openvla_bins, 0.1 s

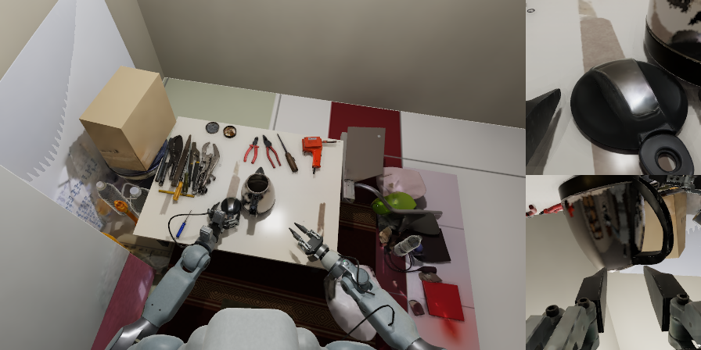R 121 205 1204, -71 -59 39, -70 52 -48, 31. L -142 137 1349, 35 -57 74, 92 34 -17, 101. Camera 1269, 1 -47 -88

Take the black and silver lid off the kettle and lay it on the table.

128 128 128 128 128 128 76 128 128 129 128 128 128 254
